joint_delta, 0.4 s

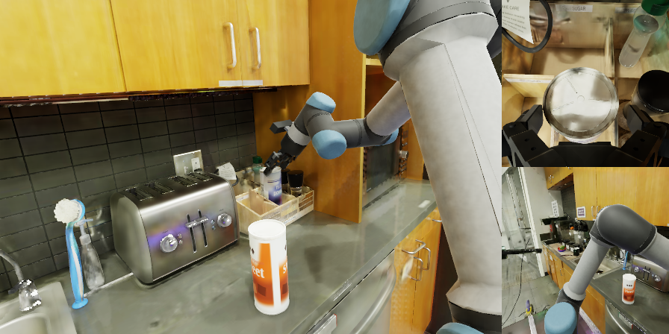R joints -214 -61 95 -156 -65 -33, 742 -223 188, 64 7 -77, 10 -100 0, 85. Camera 100 419 438, 74 -62 -25, -65 -75 -8

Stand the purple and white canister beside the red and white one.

R513537480479494511501
